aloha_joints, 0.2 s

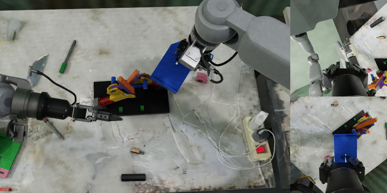R joints 31 45 -64 94 -4 6 -77, 523 -147 176, 14 9 -99, 55 82 15, 43. L joints 123 34 -57 -105 57 -26 -58, 339 50 267, -15 -97 -21, 35 15 -93, 20. Camera 119 -7 996, 35 -2 -94, -5 -100 0
[2.148, 0.591, -0.998, -1.838, 0.996, -0.446, -1.005, 0.23, 0.543, 0.788, -1.121, 1.643, -0.066, 0.113, -1.347, 0.49]

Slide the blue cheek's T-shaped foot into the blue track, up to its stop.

[2.230, 0.640, -1.000, -1.793, 0.971, -0.474, -1.067, 0.24, 0.624, 0.784, -1.139, 1.801, -0.081, 0.206, -1.354, 0.00]
